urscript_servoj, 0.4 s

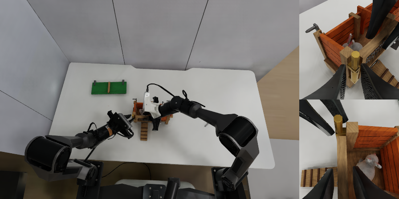R joints 41 109 -66 53 33 -91, 259 61 125, 0 64 -77, 100 1 1, 23. L joints -17 86 -9 34 -45 -9, 248 136 125, 60 -61 -52, -72 -70 0, 18. Camera -32 36 968, 42 1 -91, 4 -100 1
servoj([0.7139, 1.9107, -1.1512, 0.9304, 0.5805, -1.5846]) # right
rq_move(197) # right
servoj([-0.2900, 1.4934, -0.1564, 0.5993, -0.7810, -0.1605]) # left
rq_move(208) # left

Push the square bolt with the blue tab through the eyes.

servoj([0.6097, 1.7471, -1.1388, 0.7726, 0.6850, -1.3759]) # right
rq_move(194) # right
servoj([-0.2450, 1.2778, -0.1429, 0.8442, -0.6819, -0.3744]) # left
rq_move(210) # left
